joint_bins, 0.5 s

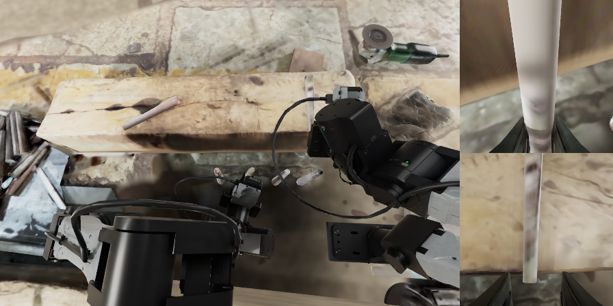R joints 42 67 26 -16 26 33, 244 -187 65, 65 1 -76, 2 -100 1, 36. L joints -91 139 45 32 -63 -56, 143 -27 -79, 89 -24 -40, -28 -96 -5, 19. Camera 47 2 533, 27 3 -96, 4 -100 -2

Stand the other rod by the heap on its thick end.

128 128 128 128 127 128 93 128 129 127 130 128 129 0
